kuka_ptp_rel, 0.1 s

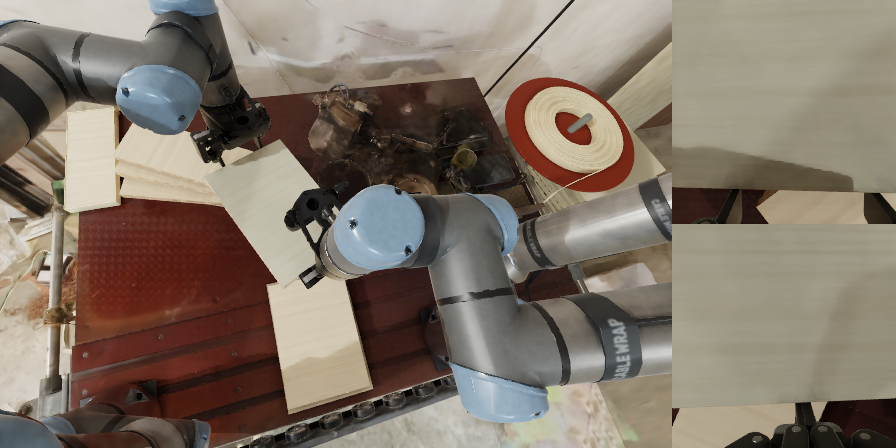R joints -6 -64 -132 -71 84 59, 192 -79 183, 11 5 -99, 41 -91 0, 0. L joints -109 -103 -97 -75 85 136, 459 41 169, -11 -5 -99, -41 91 0, 84. Camera 83 -1 748, 30 -19 -93, -24 -96 12

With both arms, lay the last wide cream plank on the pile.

R: PTP_REL {A1 1.22, A2 0.25, A3 -0.17, A4 -0.28, A5 -0.06, A6 1.70}
L: PTP_REL {A1 -0.34, A2 0.41, A3 -0.56, A4 0.18, A5 0.10, A6 0.21}
L: GRIP(83.4)
